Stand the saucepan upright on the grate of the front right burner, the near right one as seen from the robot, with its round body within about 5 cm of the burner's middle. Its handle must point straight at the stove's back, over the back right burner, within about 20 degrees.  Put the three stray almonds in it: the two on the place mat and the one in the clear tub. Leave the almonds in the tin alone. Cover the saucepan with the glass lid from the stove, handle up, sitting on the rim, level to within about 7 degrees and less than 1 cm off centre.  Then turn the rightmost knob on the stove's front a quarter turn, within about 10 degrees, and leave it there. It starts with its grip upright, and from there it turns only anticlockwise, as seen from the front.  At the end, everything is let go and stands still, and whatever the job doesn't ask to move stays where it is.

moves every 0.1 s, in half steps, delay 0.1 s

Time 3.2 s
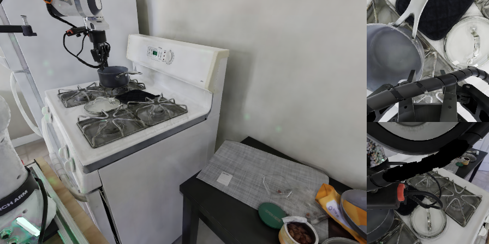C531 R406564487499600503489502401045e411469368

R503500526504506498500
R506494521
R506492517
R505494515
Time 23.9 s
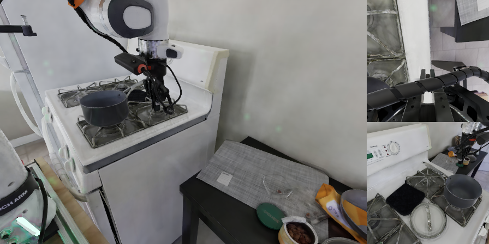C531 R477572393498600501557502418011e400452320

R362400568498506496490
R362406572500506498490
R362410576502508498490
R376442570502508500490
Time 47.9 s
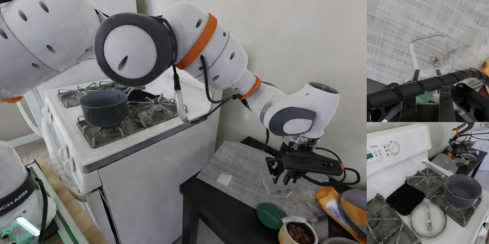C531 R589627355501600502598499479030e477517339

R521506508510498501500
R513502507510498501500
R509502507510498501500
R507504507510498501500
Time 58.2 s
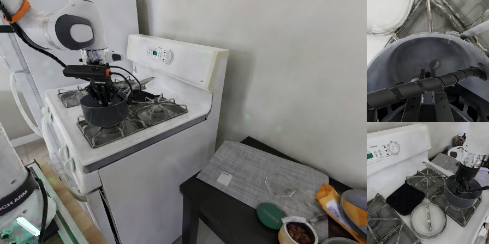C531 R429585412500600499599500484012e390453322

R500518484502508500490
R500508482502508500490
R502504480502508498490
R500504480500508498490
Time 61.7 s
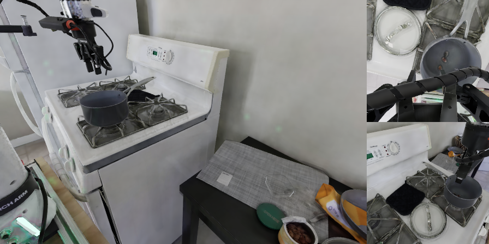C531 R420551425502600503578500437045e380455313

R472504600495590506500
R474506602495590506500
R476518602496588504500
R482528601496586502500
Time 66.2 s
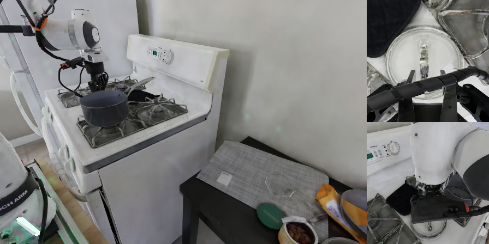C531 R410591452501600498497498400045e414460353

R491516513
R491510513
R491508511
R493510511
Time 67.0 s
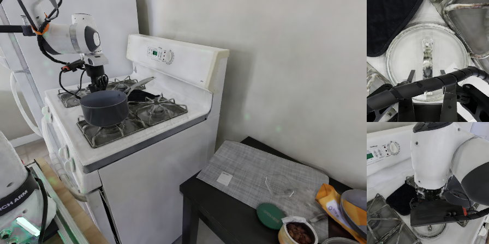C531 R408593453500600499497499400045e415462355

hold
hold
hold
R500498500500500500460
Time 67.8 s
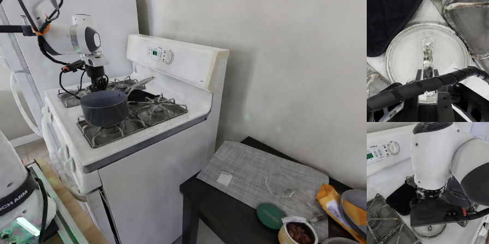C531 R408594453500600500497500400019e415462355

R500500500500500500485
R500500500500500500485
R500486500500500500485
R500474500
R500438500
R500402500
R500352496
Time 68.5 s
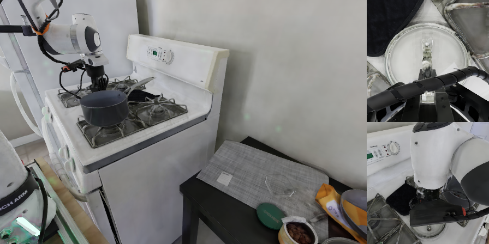C531 R408592454499600500497500400016e414461354

R501316492
R504306484
R502310476
R509346451
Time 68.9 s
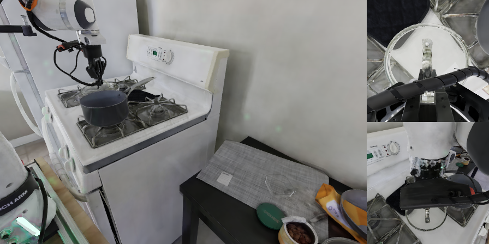C531 R409571455500600501495500400016e405457345

R517380431
R537424393
R554454365
R565476336
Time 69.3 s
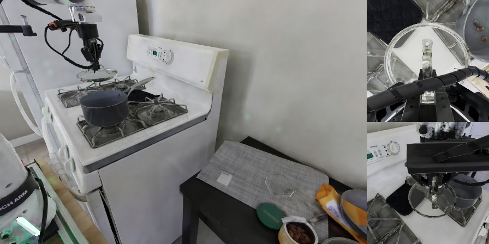C531 R413554448500600500496500400016e394454334

R569484320
R560486325
R549486338
R529500370
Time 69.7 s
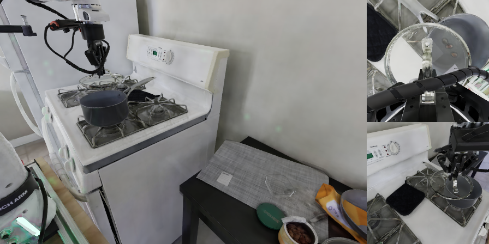C531 R426554426500600498496498400016e382454320

R514518399506496503490
R499532436506496503490
R491540465506496503490
R489536487506496503490
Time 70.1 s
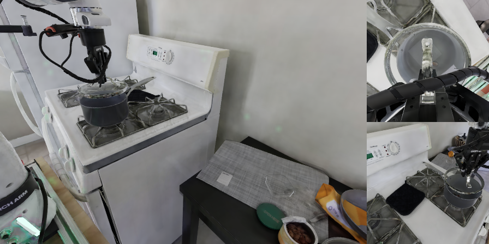C531 R431557411501600497496497400016e375457311

R488530497506496505490
R488516503506496505490
R487506507506496505490
R487500511506496505490
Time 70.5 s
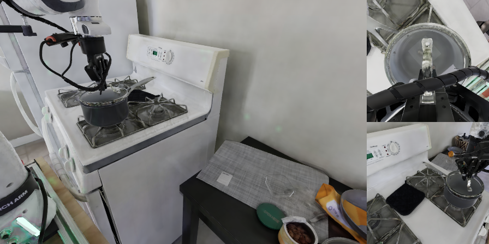C531 R431562409502600497496497400016e374457311

R487498511506498505490
R487498511506498505490
R491498507
R496498504
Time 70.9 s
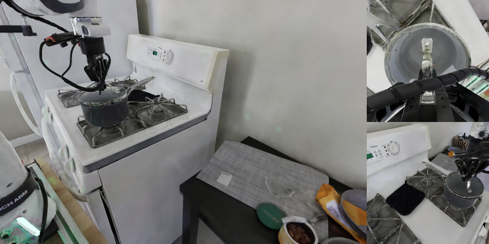C531 R429562410500600499496499400016e374457311

hold
R502498498
R504498496
R504498496
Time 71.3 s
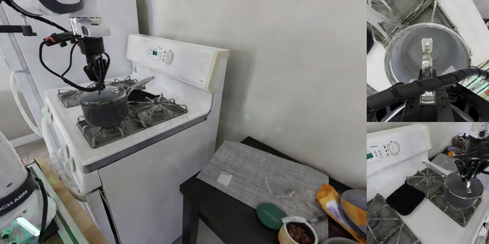C531 R429562410499600500497500400016e374457311

R504498496
R502498496
hold
hold
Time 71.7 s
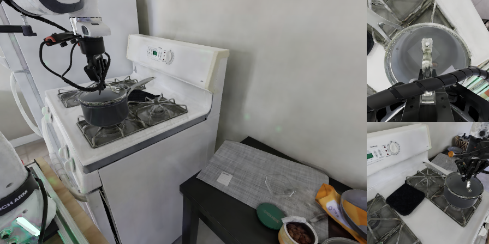C531 R429562410500600500497500400016e374457311

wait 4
R500504500
R500506500
R500512500
R500514500
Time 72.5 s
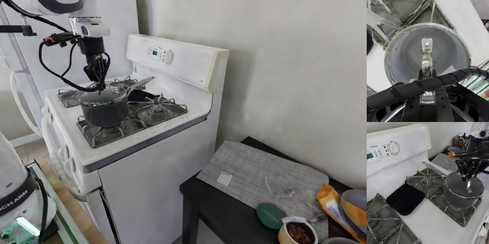C531 R429562410500600500497500400016e373457310

R500516502
R500516504
R500512504
R501508506
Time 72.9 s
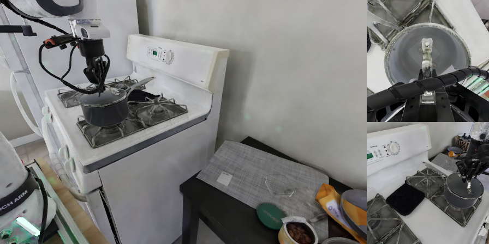C531 R429564409500600500497500400016e373457310

R501506506
R501506506
R501506506
R499506506
R499504506
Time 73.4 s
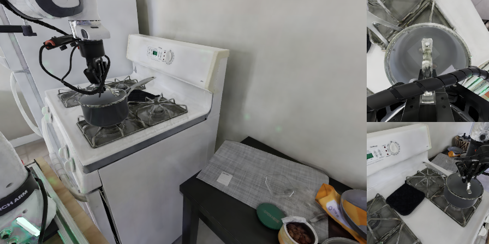C531 R429564409500600500497500400016e373457310

R500502504
hold
hold
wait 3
R500500502500500500534
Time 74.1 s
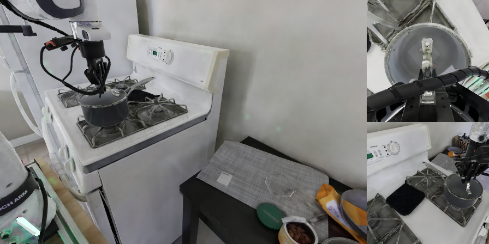C531 R429565410500600500497500400016e374457311

R500500502500500500534
R500500502500500500534
R498502498498500502525
R498492496498500502521
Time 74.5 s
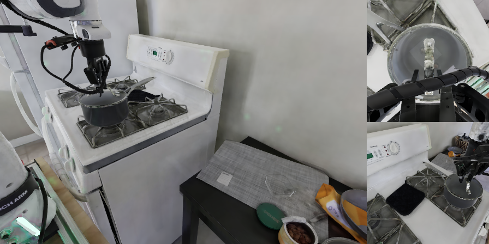C531 R429564410500600501497501400038e374457311

R499480494498500502512
R495452489498498500500
R492430483496496498500
R476436459491488491500
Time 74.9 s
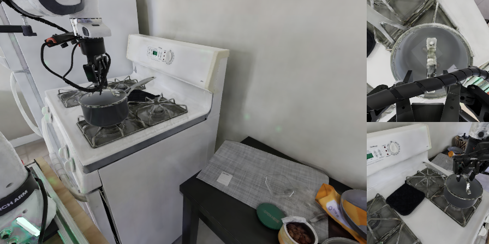C531 R429561411500600501497501400055e374457311

R460450440485480484500
R433482403479466472500
R416508379472456461500
R408542358469446451500
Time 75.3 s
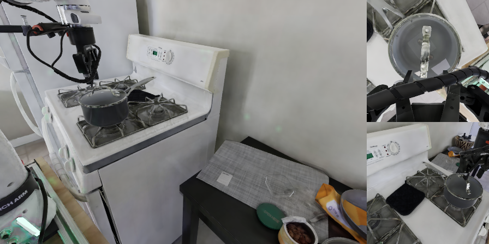C531 R422555407504600495508495400055e369460304

R415564347467440444500
R437592353468438440500
R460612363468438440500
R480630381470440441500
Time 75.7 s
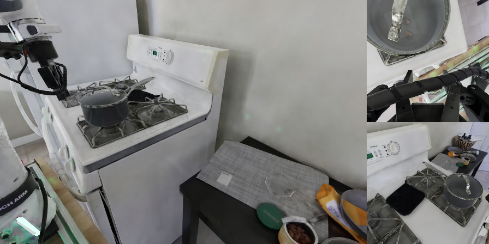C531 R404566389528595484536474410055e363469288

R490642400472440443500
R494644417473442447500
R489644427473446451500
R488632440478458464500
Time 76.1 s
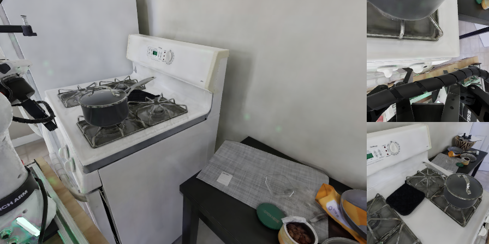C531 R399587374558580484550449430055e363472282

R487620452481468474500
R491608465485482486500
R497598474491492493500e447490623
R500574484494498497500e454500594
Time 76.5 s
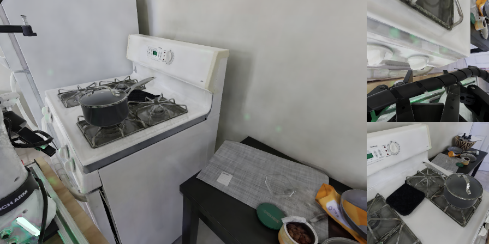C531 R397605367572569490554436445055e358468295

R505552490
R509526495
R512512497
R512504497
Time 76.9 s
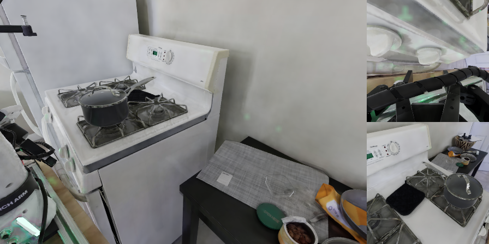C531 R395613366571569488555435447055e353469306

R514500497
R516500498
R516498498
R516498498
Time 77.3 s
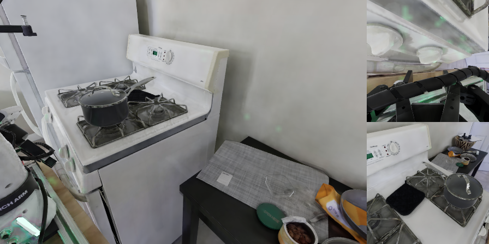C531 R395613366571569488554435447055e352469306

R516498500
R512498499
R508500501
hold
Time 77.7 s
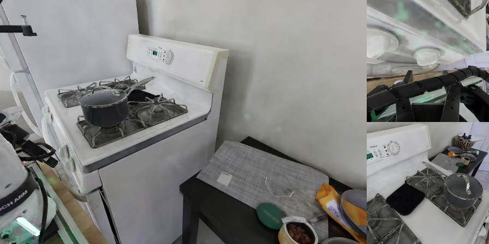C531 R397613365572568488553434446055e352469307

hold
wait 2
R504504500
R508508501
R518514502
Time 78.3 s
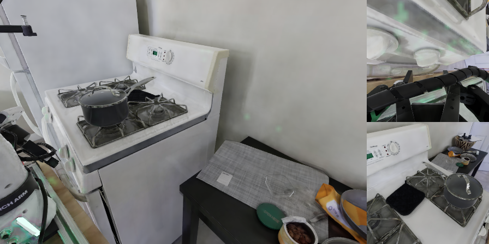C531 R397613365572568489553435446055e352469307

R524520502
R526520505
R527520507
R523516510
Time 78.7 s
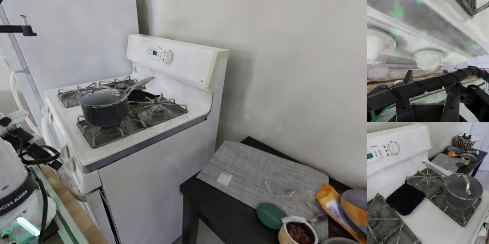C531 R399616365572569488554435446055e350470310

R521512512
R515506512
R511502509
R509498509
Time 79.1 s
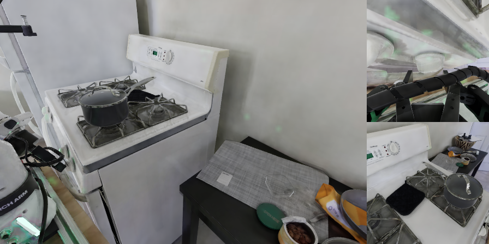C531 R401619365571569488553435446055e348471313

R507498509
R507498509
R505498509
R503498506
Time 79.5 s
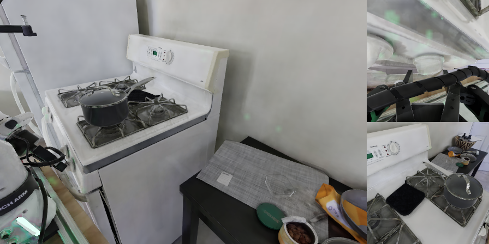C531 R402618366572568488553435446055e347472313

hold
hold
R494500501
R496500500
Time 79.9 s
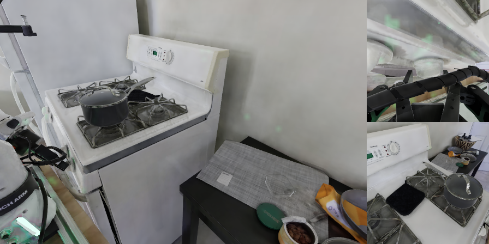C531 R403618367573568489553434446055e346473312

R496500498
hold
hold
hold
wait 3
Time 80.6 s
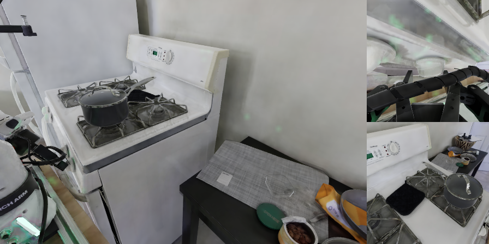C531 R402618367572568489553435446055e346473312

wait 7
R500500498500502500485
R500500498500502500485
R500500498500502500478
R500500500500500500488
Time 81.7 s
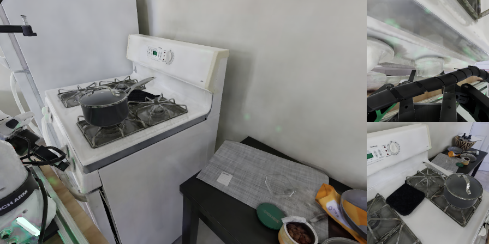C531 R402618366573568488553434446041e346473312

R500502500500500500482
R498502504502500502490
R498502504502500502482
R498502504502500502490
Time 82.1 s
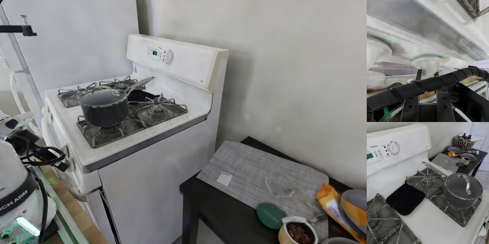C531 R403618366573567488552434446022e346473312

R500500504488488501479
R504498504476478500487
R504496504464468498487
R506496505458462498487
